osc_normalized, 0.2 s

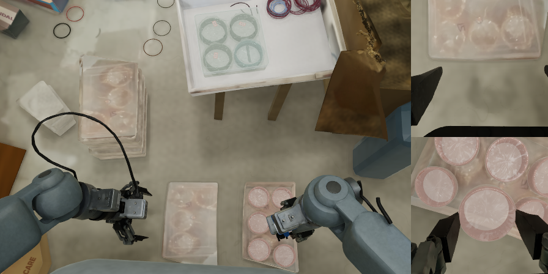R 242 -208 82, -3 8 -100, 92 40 0, 56. L 239 138 105, 0 -51 -86, -100 -1 0, 101. Camera 104 -8 1197, 30 2 -95, 5 -100 0

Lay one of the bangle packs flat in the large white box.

[0.002, -0.002, 0.005, 0.000, 0.000, 0.000, 0.05, 0.000, 0.000, 0.000, 0.000, 0.000, 0.000, -1.00]
